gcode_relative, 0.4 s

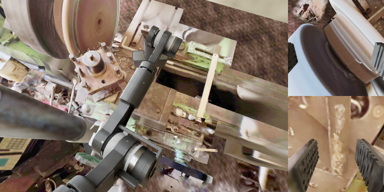R 560 24 104, 5 13 -99, 92 -40 0, 40. L 472 399 487, 2 1 -100, 2 -100 -1, 80. Camera 381 -296 771, 13 28 -95, 90 -43 0

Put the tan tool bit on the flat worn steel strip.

T1 G91 G1 X14.3 Y-60.9 Z79.2 A0.7 B-0.7 C-17.0 S39.2
